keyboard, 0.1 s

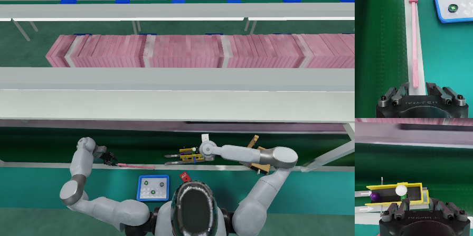R 146 1162 541, -1 91 42, 100 -1 3, 38. L -474 1314 507, 41 91 -3, -7 0 -100, 33. Camera 1383, -1 82 57, 100 2 0

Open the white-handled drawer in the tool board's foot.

R> d13 f4 s3 i1 e1
